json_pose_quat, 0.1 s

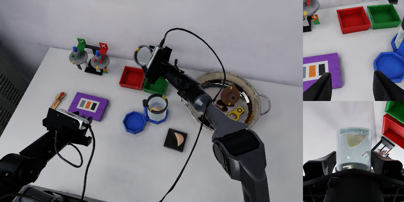R 555 113 142, 63 74 -24, -65 33 -69, 72. L 241 244 199, 82 -18 -55, -22 -97 -1, 39. Camera 22 -10 796, 47 10 -88, 20 -98 0
{"right": {"position": [0.555, 0.113, 0.142], "rotation": [0.616, -0.580, 0.532, 0.025], "gripper": 0.072}, "left": {"position": [0.241, 0.244, 0.199], "rotation": [0.051, 0.873, -0.100, 0.474], "gripper": 0.039}}

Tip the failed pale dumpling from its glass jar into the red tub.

{"right": {"position": [0.585, 0.137, 0.111], "rotation": [0.606, -0.641, 0.468, -0.051], "gripper": 0.032}, "left": {"gripper": 0.040}}
